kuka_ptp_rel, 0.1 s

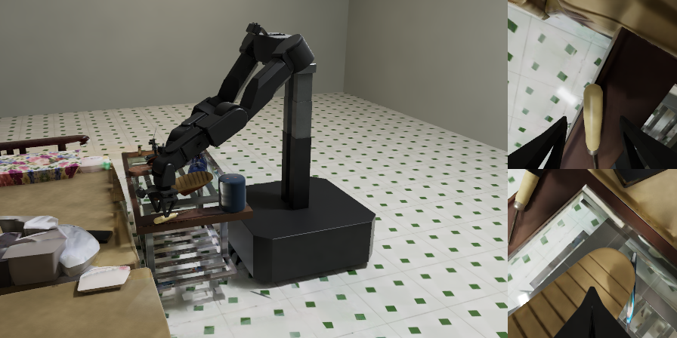R joints -39 -8 53 -51 -27 -3 51, 626 134 88, 39 36 -85, 68 -74 -1, 0. L joints 55 -11 5 8 7 9 -57, 695 353 40, 10 5 -99, 40 -92 0, 54. Torso joints 180. Base. Camera 947 1979 794, -33 -88 -34, -94 35 0

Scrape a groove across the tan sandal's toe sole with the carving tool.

R: PTP_REL {A1 0.00, A2 -0.16, A3 0.06, A4 0.68, A5 0.00, A6 0.06, A7 -0.20}
R: GRIP(0.3)
L: PTP_REL {A1 1.23, A2 0.00, A3 0.00, A4 -2.74, A5 0.00, A6 -0.15, A7 0.89}
L: GRIP(55.3)
